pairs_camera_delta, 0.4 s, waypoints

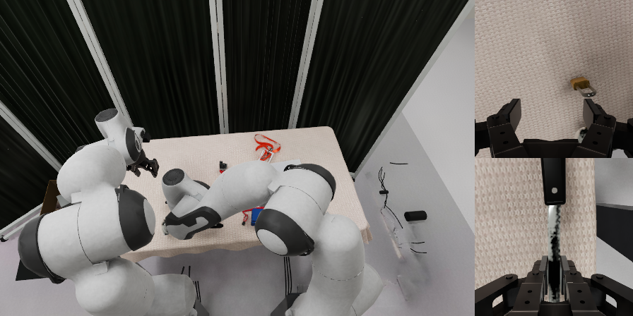R -201 260 1127, -1 62 79, 1 79 -62, 11. L -357 61 1112, 10 58 81, 99 4 -16, 61. Camera 1156, 0 -56 -83

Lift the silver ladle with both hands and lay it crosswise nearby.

R: position x=+9 y=+13 z=+24 rotation rx=+1.0 ry=+1.0 rz=+0.9 grip=-11 | L: position x=-28 y=-19 z=+13 rotation rx=+2.0 ry=-1.1 rz=+8.5
